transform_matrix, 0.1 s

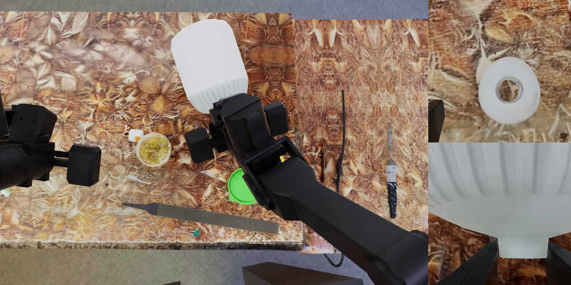R 415 -110 67, 76 11 -64, 15 -99 1, 19. L 389 195 99, 39 -15 -91, -34 -94 1, 74. Camera 172 -36 636, 33 -7 -94, -20 -98 0
right matrix: 0.634 0.153 0.758 0.415 0.105 -0.988 0.112 -0.110 0.766 0.008 -0.642 0.067; gripper: 0.019
left matrix: 0.856 -0.340 0.391 0.389 -0.303 -0.940 -0.154 0.195 0.420 0.013 -0.908 0.099; gripper: 0.074

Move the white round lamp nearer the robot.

right matrix: 0.629 0.196 0.752 0.358 0.127 -0.981 0.149 -0.096 0.767 0.002 -0.642 0.067; gripper: 0.000
left matrix: 0.855 -0.340 0.391 0.389 -0.303 -0.940 -0.154 0.195 0.420 0.013 -0.907 0.099
